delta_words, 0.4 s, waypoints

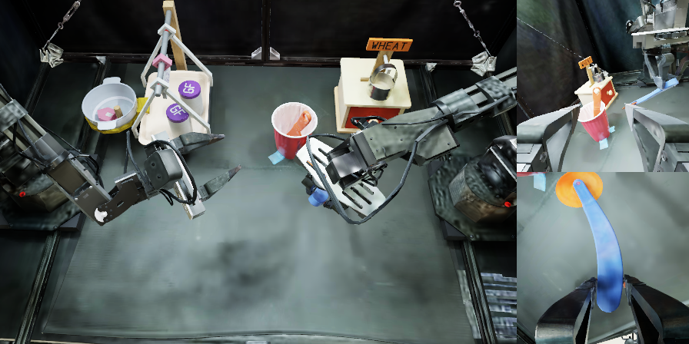R 111 640 343, -12 97 23, 74 24 -63, 26. L -54 584 395, 87 3 49, 46 33 -82, 54. Camera 812, 0 85 52, 100 0 0

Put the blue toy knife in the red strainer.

R left 43 up 85 away 45 tipnear 16 cw 14 tipleft 21 close 26 L right 0 tipaway 0 open 1
